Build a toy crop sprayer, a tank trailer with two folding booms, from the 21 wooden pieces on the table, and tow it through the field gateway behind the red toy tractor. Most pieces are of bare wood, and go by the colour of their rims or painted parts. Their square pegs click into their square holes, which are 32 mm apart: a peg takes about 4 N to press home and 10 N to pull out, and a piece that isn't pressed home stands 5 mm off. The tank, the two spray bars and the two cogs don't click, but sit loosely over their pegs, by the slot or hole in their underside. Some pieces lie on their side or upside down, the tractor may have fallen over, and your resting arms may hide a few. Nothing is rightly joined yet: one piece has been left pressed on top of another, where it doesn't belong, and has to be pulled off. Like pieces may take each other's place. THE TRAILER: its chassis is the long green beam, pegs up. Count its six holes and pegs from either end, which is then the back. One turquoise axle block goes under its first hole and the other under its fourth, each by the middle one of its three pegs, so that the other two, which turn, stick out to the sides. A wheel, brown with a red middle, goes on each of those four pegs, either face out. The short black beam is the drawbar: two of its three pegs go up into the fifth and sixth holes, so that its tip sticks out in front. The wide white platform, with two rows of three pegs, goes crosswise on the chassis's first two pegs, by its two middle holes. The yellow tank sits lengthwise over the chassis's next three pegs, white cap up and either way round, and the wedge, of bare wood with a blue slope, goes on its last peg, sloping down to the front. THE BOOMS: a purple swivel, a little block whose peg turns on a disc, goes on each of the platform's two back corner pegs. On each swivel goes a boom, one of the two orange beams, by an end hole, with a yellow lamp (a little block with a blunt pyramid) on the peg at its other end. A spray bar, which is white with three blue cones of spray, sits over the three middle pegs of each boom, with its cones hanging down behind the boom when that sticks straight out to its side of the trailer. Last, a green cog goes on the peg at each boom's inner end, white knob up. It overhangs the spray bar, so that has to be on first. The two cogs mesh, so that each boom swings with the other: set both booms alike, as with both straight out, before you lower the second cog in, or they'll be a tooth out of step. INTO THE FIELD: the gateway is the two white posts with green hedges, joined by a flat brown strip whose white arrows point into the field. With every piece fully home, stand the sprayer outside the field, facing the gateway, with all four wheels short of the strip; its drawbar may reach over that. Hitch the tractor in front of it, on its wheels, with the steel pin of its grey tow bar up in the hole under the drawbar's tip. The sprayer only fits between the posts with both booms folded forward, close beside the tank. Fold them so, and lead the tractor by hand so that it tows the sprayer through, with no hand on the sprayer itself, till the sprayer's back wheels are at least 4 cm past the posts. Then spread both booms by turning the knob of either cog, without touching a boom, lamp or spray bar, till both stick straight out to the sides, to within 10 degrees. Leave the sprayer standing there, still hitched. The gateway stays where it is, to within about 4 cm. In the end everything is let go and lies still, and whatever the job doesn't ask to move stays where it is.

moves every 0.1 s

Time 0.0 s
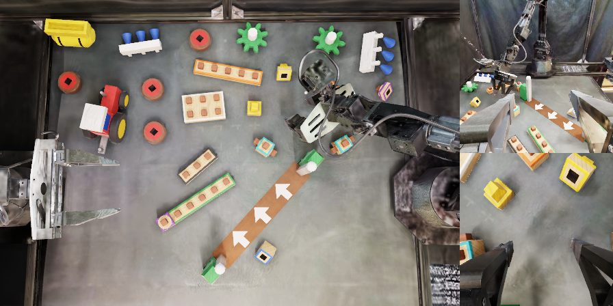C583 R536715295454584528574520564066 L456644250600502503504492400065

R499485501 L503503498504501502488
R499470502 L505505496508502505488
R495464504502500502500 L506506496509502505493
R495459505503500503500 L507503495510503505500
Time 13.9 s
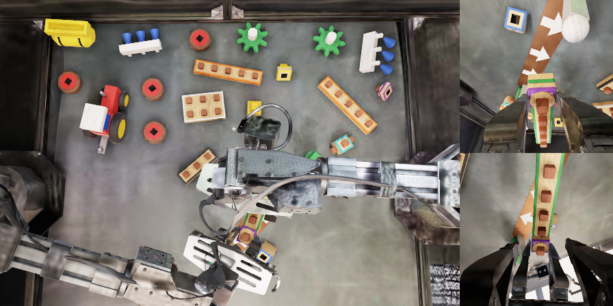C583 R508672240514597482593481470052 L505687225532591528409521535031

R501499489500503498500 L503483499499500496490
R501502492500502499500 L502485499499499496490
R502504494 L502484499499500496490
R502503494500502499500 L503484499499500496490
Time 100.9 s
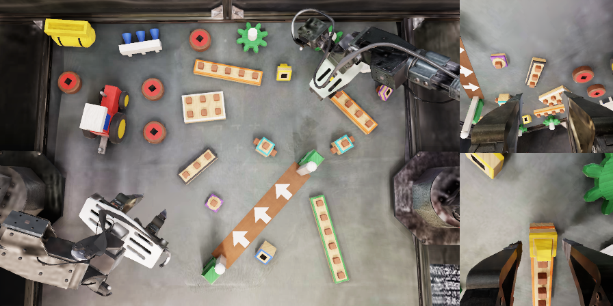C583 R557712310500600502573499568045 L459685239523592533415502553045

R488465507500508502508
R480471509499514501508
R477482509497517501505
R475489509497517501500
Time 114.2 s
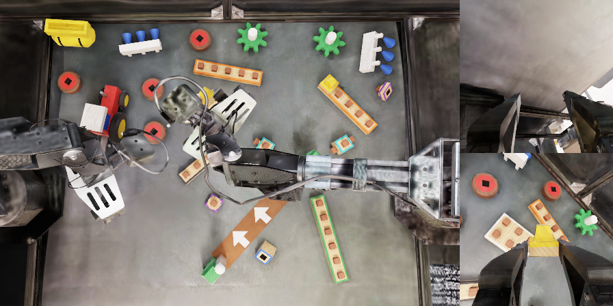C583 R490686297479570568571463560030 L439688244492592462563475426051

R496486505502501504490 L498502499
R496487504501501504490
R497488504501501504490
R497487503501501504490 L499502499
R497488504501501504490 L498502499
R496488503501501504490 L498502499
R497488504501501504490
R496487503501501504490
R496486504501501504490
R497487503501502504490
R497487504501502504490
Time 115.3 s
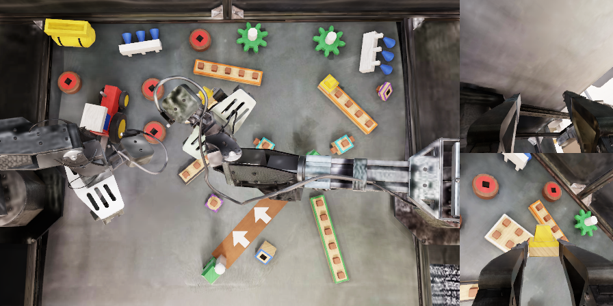C583 R490686297479570568571463560030 L439688243491592461563475427051

R497487504501501504490
R496488504501501504490
R496486505501501504490
R496486504501501504490
R497486504501501504490
R496486504501501504490
R497488504501501503490
R497488504501501504490
R496487503501501504490
R496486504501501504490 L501498499498493502500
R497486504501501504490 L500497498496485504500
R497487505501501504490 L502496498494481506500
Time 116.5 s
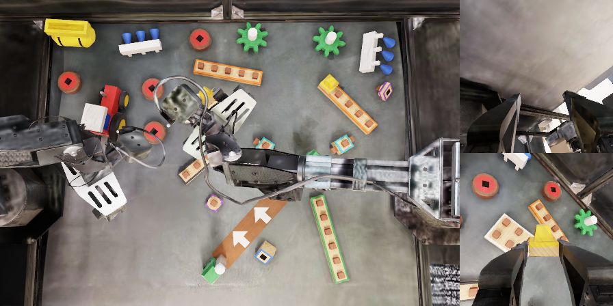C583 R490686297479570568571463560030 L439688243492591458570475433051

R496487504501501504490 L501495497494480506500
R496487504501501504490 L502494496494481506500
R496486504501501504490 L502494496494480506500
R496486504501501504490 L502494497494481506500
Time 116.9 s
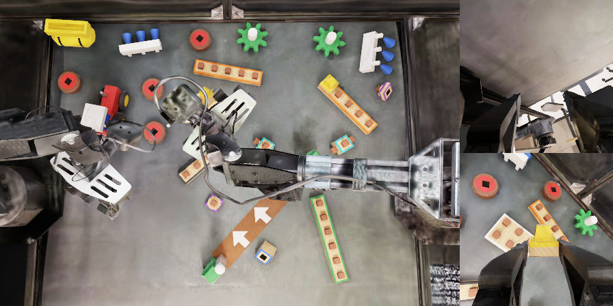C583 R490686297479570568571463560030 L439687243497586450588478458051

R496486504501501504490 L502493497493481506500
R497487505501501504490 L503493497493481507500
R496486505501501504490 L503493497493481507500
R497487504501501504490 L503493497493481507500
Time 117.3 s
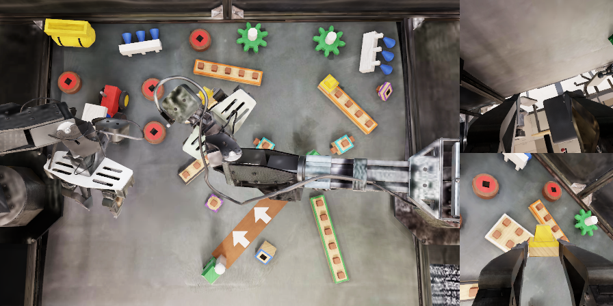C583 R490686297479570568571463560030 L439685242502582443597485482051

R497486504501501504490 L504492498493481507500
R496487504501501504490 L505491498492481507500
R497486506502501504490 L505491499492482507500
R496486504501501504490 L505491499491481507500
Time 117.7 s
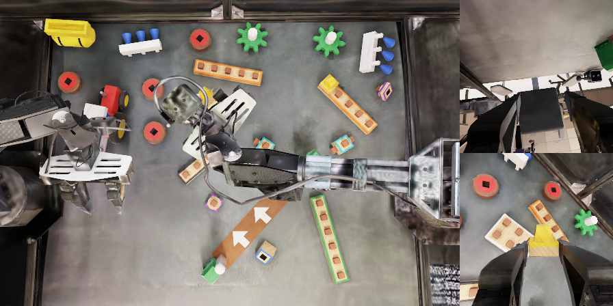C583 R490686297479570568571463560030 L440683242509577437600494507051

R496487504501501504490 L505492499491481507500
R497488505501501504490 L505491500491482508500
R497487504501501504490 L506491500491482508500
R497487504501501504490 L505491501491482508500
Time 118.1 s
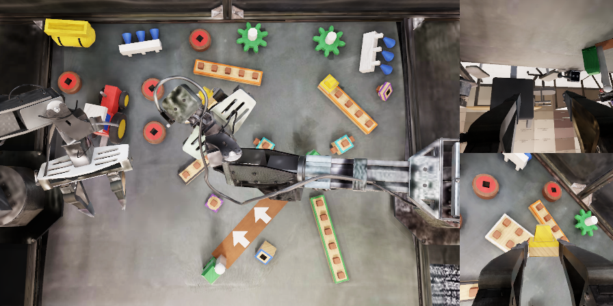C583 R490686297479570568571463560030 L441681242516572432596505527051

R497487505501501504490 L506490502491482507500
R497487505501501504490 L507491503490482508500
R497487504501501504490 L507491502489483509500
R497487504501501504490 L510489506489482508500
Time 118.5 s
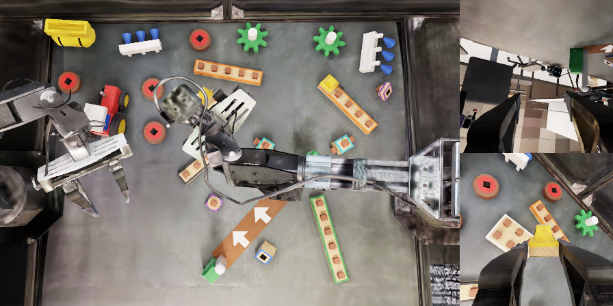C583 R490686297479570568571463560030 L443678243524566429587518547051

R497487504501501503490 L513489508489483508500
R497486504501501504490 L516489513489483508500
R497487505501502504490 L519488517488483507500
R497487505501501503490 L523488524488483507500
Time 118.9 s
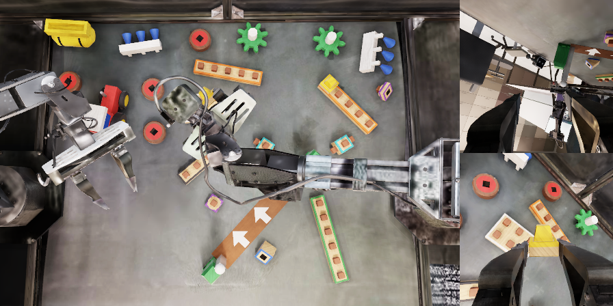C583 R490686297479570568571463560030 L447675247534559426570537562051

R497488505501501503490 L526488529489483507500
R497487505501501504490 L527489534489484507500
R496487504501501504490 L527491535489485506500
R497487505501501504490 L520492526492489503500
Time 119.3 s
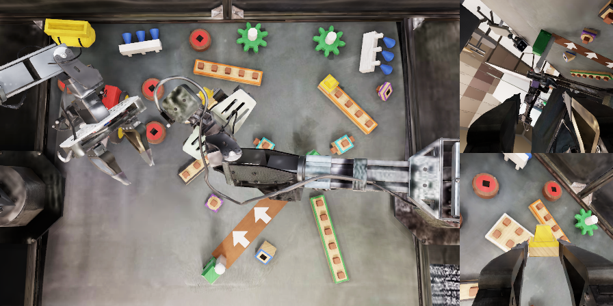C583 R490686297479570568571463560030 L455673257543553427553551568051

R496487503501501504490 L519493527492489503500
R497487505501501504490 L520493531490488505500
R496486504501501504490 L517493528491490504500
R497487505501501504490 L516493530491490503500
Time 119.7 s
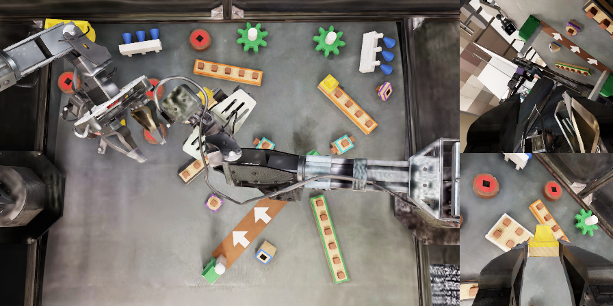C583 R490686297479570568571463560030 L461672266549548427541562568051

R497487505502501504490 L517494532490489504500
R497487505502501504490 L515494529492490503500
R496487505501501504490 L514494531492490503500
R496487504501501504490 L514496534490489504500
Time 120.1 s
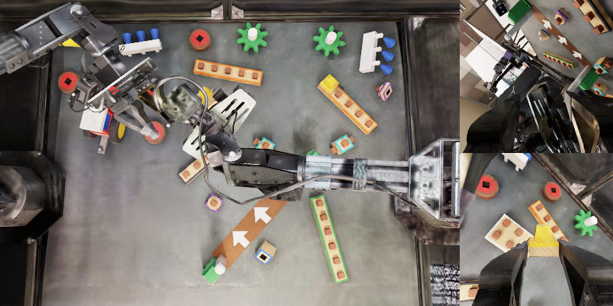C583 R490686297479570568571463560030 L466672276556543429528571565051

R497488504501502504490 L512496531491490503500
R497488504501501503490 L511496533490490502500
R497487505501501504490 L511497536489489503500
R496488504501501504490 L509497532491490503500
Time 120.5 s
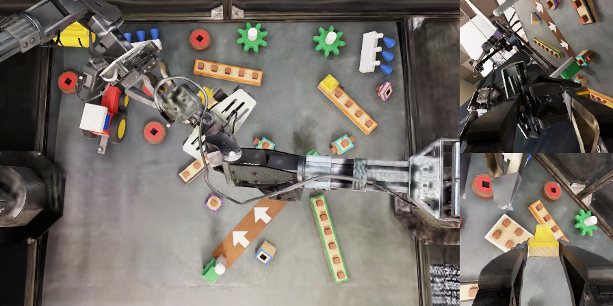C583 R490686297479570568571463560030 L469673286562538431517579559051

R497487504501501504490 L508498531492491502500
R497488504501501504490 L507496529492492501500
R497487504501501504490 L506496526492493501500
R497488504501501504490 L505495523494494501500
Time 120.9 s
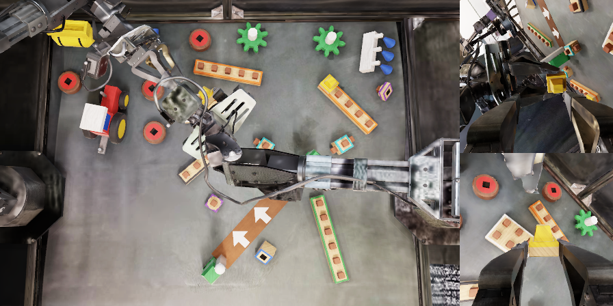C583 R490686297479570568571463560030 L471675296567534434508585551051

R497487505501501504490 L504494516496495500500
R497488504501501504490 L507495507497497499500
R497487504501501504490 L509495502497498499500
R497487505501501504490 L510496501498498499500
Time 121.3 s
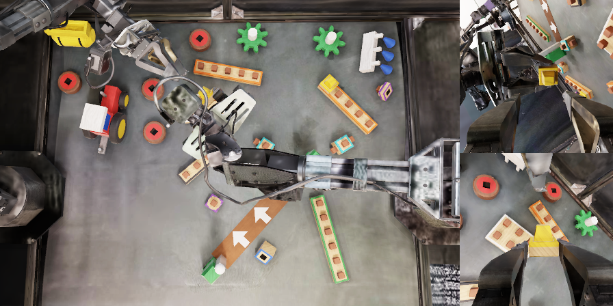C583 R490686297479570568571463560030 L473676300570531436504588547051

R497487505501502504490 L511496499498499500500
R498488505501501503490 L512496498
R498488505501501503490 L512496497499499499500
R496488503501501504490 L511495498
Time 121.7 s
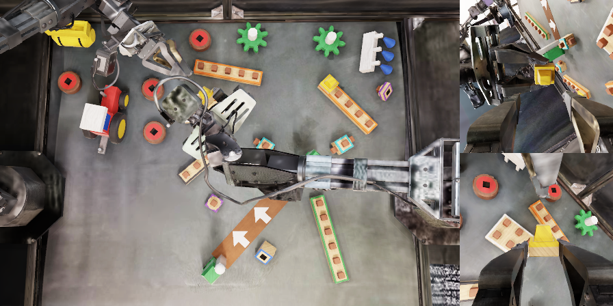C583 R490686297479570568571463560030 L475678300571530436503589545051

R497487504501501504490 L508494498
R497488505501501503490 L505492498
R497488504501501503490 L504491498
R497487505501501504490 L504491498
R496487504501501504490 L504492499
R497488505501501504490 L503491497
R496487504502501504490 L504492498
R497488503501501503490 L504491498
R497487505501501504490 L504492499
R496487504501501504490 L504491497
R496488504501501503490 L504492498
R497487504501501504490 L504491497
R497487504501501504490 L504490498
R496488504501501504490 L504490498
R497488505501501504490 L503491498
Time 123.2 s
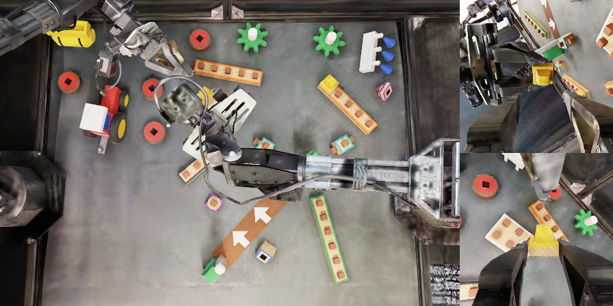C583 R490686297479570568571463560030 L476678300571530437502589545051

R497488504501501503490 L504491497
R496487505502501504490 L503492498
R497488504501501503490 L502492498
R496488504501501504490 L502493498
R497487505501501504490 L502493498
R497488505501501503490 L502492499
R497487505501501504490 L502493499
R497488504501501503490 L502492499
R496488504501501504490 L501493499
R496487505501501504490 L501494498
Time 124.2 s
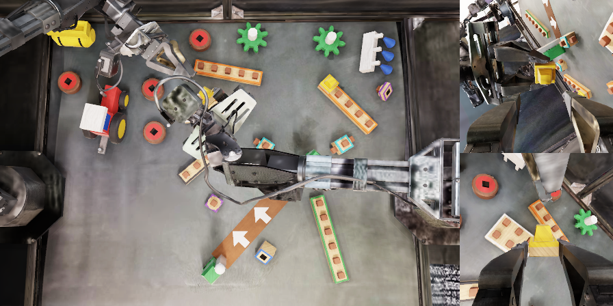C583 R490686297479570568571463560030 L477677300571530437503589545051

R496486504501501504490 L501494499
R496487505501501504490 L500494499
R496488504501501504490 L501494499
R496488505501501503490 L500495499
R496486504501501504490 L500495499
R496488504501501503490 L501495498
R496487505502501504490 L501494499
R497488504501501504490 L501495499
R496488503501500504490 L501494499
R496488504501501504490 L500495499
R497488504501501503490 L500495499
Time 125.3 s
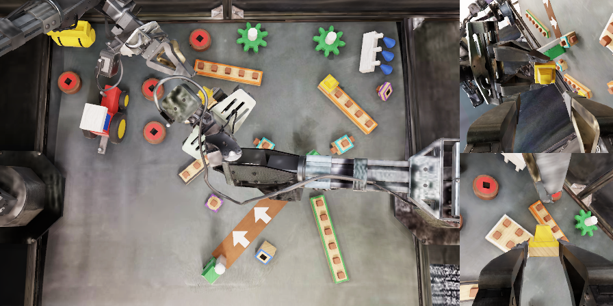C583 R490685297479570568571463560030 L477677300571530436503589545051

R497489504501501503490 L500495499
R497488504501501504490 L501495499
R497487504501501504490 L501495499
R497487504501501504490 L504499495
R497489504501501503490 L506502490
R496488504501501504490 L507505488
R496487504501501504490 L505504489
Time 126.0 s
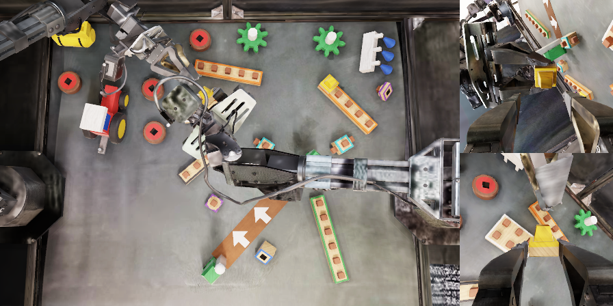C583 R490685297479570568571463560030 L479678298571530437503589545051

R497488505501501504490 L504504491
R497488504501501503490 L504503492
R496488504501501504490 L504504492500500499500
R497488504501501504490 L504505492
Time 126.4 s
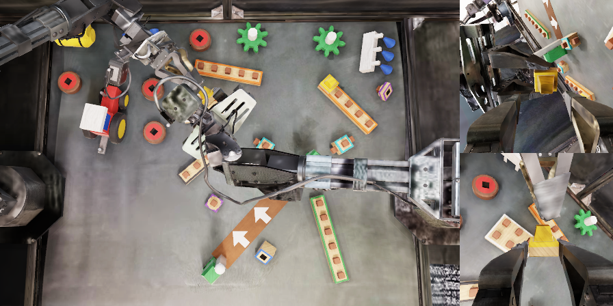C583 R490685297479570568571463560030 L481679296572530437503589545051

R497487505501501504490 L504506491
R496488504501501504490 L503504494
R497489504501501503490 L501504495
R496488504501501504490 L500503496
